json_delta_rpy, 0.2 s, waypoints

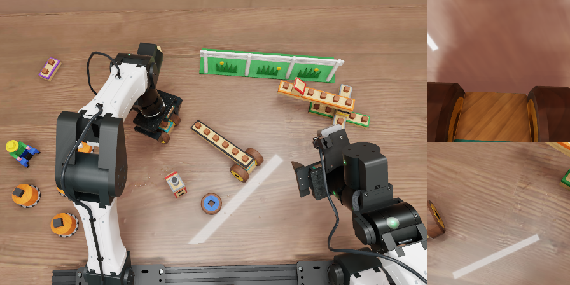R 239 -183 166, 66 21 -72, 33 -94 3, 93. L 372 153 32, -13 -21 -97, 88 -48 -1, 76. Camera 20 38 903, 33 -1 -94, -2 -100 0

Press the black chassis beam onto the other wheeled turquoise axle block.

{"right": {"position": {"x": 0.1, "y": 0.1, "z": 0.2}}, "left": {"position": {"x": 4.2, "y": 6.6, "z": 0.1}, "rotation": {"roll": 1.3, "pitch": -0.9, "yaw": 1.0}, "grip": 1.00}}
